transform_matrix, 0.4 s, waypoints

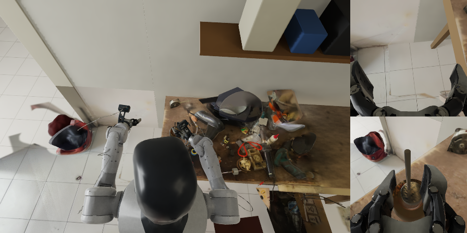R 520 -49 108, 67 71 -21, 72 -70 -5, 40. L 560 239 152, 81 -13 -58, -14 -99 2, 126. Camera -96 -34 1243, 52 -1 -85, 0 -100 1
right matrix: 0.185 0.716 0.674 0.520 0.113 -0.696 0.709 -0.049 0.976 -0.055 -0.209 0.108; gripper: 0.040
left matrix: 0.572 -0.139 0.808 0.560 -0.063 -0.990 -0.125 0.239 0.818 0.020 -0.575 0.152; gripper: 0.126

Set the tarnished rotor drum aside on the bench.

right matrix: 0.175 0.714 0.678 0.521 0.116 -0.699 0.706 -0.049 0.978 -0.045 -0.205 0.107; gripper: 0.000
